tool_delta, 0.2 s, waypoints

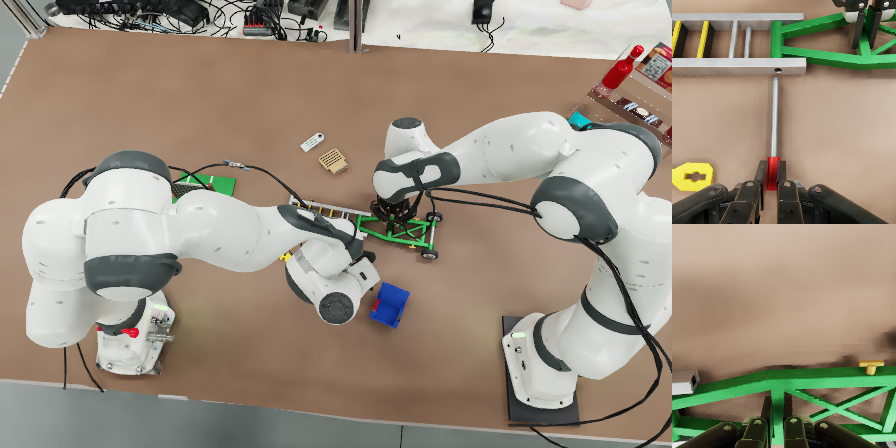R 166 1141 473, -1 92 -39, 97 -8 -21, 11. L 42 1143 346, 10 87 49, 98 0 -21, 11. Camera 1162, 1 92 39, 100 -1 0

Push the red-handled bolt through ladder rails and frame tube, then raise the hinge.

R500500500500500500490 L501503502500500500489
